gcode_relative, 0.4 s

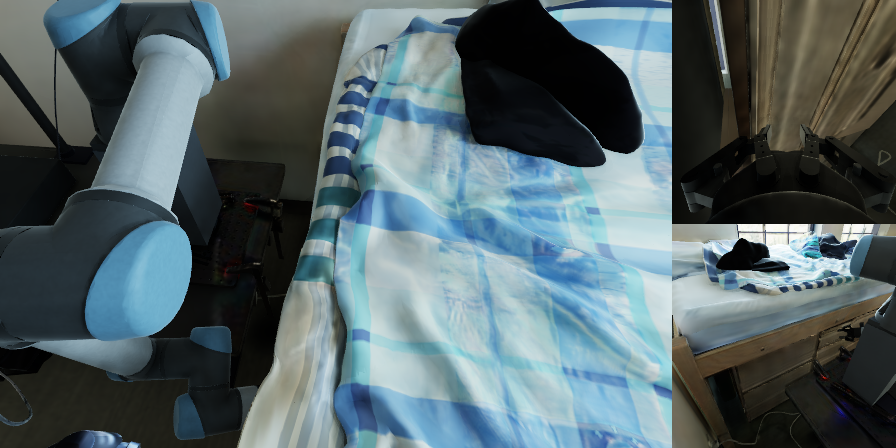R 396 -367 -406, 83 32 -46, -44 -16 -89, 46. Camera 443 -570 483, -6 61 -79, 100 9 0

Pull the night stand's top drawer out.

G91 G1 X6.2 Y0.0 Z0.6 A0.0 B0.0 C0.0 S46.0
